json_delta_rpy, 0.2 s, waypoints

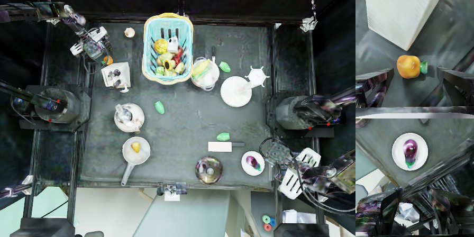R -211 -358 145, -10 -4 -99, 78 -62 -5, 38. L 224 329 47, -28 -22 -94, -63 77 1, 61. Camera -101 7 717, 10 -1 -99, 3 -100 1

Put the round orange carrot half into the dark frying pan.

{"right": {"position": {"x": 0.3, "y": 0.2, "z": 0.0}, "rotation": {"roll": 0.0, "pitch": 0.1, "yaw": -0.8}, "grip": 0.63}, "left": {"position": {"x": -1.3, "y": -3.8, "z": -17.5}, "rotation": {"roll": 0.2, "pitch": -0.3, "yaw": -1.0}, "grip": 1.00}}
